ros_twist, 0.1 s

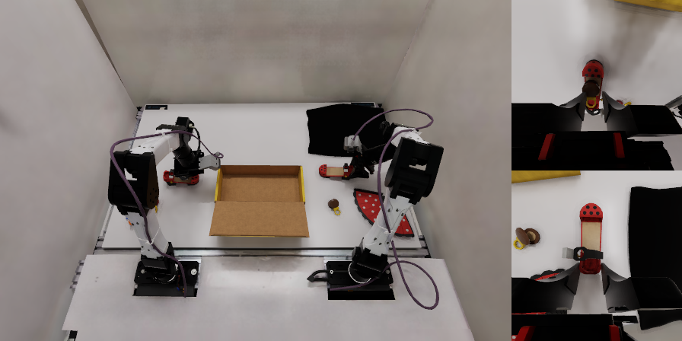R 371 -343 48, 14 67 -73, 98 -18 2, 38. L 356 288 63, 10 -6 -99, -99 -8 -9, 34. Camera -209 2 946, 54 2 -84, 1 -100 -2

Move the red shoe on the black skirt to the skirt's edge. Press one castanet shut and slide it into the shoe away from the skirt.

right_twist: {linear: {x: 0.014, y: -0.012, z: 0.014}, angular: {x: -0.04, y: -0.12, z: 0.01}}
right_gripper: {position: 0.056}
left_twist: {linear: {x: 0.000, y: 0.000, z: 0.000}, angular: {x: 0.00, y: 0.00, z: 0.00}}
left_gripper: {position: 0.023}
